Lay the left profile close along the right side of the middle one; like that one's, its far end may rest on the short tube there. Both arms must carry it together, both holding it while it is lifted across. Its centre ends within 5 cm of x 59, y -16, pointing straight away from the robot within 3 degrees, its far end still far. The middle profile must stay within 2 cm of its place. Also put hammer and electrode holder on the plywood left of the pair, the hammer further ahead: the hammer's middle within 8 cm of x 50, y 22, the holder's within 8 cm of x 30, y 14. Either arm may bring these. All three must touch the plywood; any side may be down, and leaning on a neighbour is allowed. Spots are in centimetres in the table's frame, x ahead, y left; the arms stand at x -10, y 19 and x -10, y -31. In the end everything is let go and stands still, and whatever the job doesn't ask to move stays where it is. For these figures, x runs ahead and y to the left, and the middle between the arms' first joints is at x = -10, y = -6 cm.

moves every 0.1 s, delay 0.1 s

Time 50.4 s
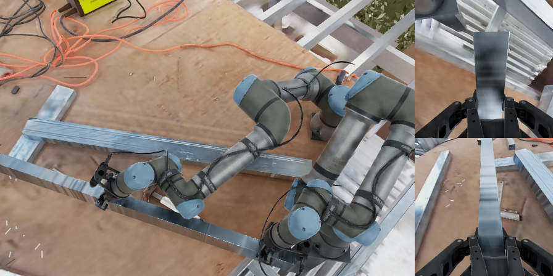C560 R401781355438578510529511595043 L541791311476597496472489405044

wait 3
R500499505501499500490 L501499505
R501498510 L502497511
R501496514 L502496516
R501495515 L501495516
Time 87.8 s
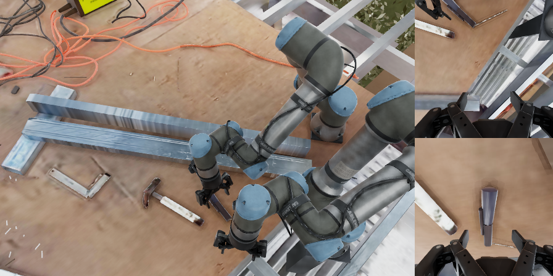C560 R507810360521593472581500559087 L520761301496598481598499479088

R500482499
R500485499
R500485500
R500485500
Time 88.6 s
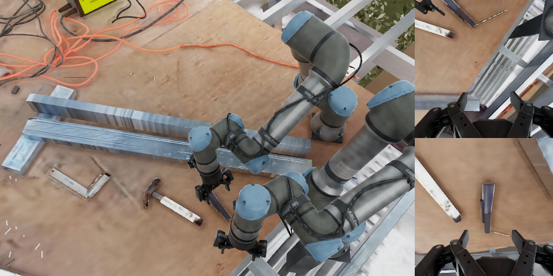C560 R507799360521593471581500559087 L520761300496598481598499479088

R500497500
hold
hold
hold
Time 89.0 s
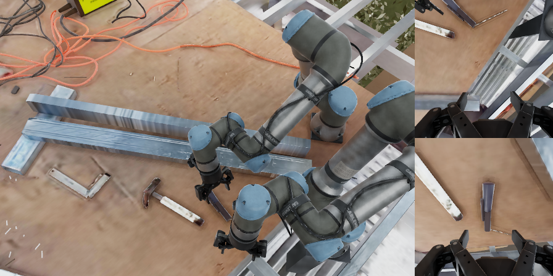C560 R507798360521593471581500559087 L520761300496598481598499479088

hold
hold
hold
hold
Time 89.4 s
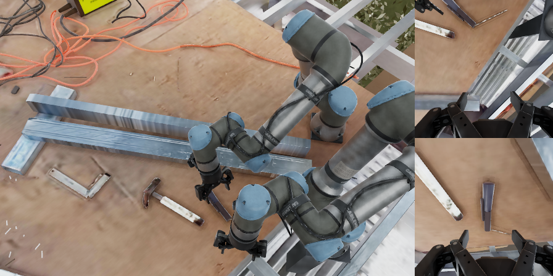C560 R507798360521593471581500559087 L520761300496598481598499479088

hold
hold
hold
hold
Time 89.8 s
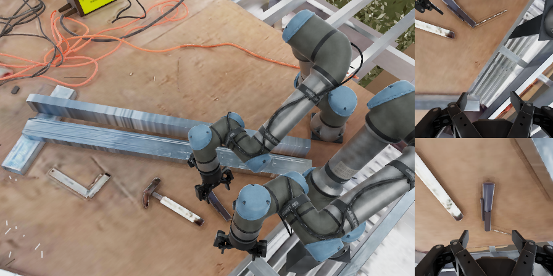C560 R507798360521593471581500559087 L520761300496598481598499479088

hold
hold
hold
hold
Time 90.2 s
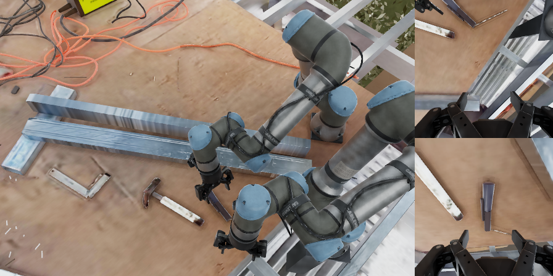C560 R507798360521593471581500559087 L520761300496598481598499479088

done
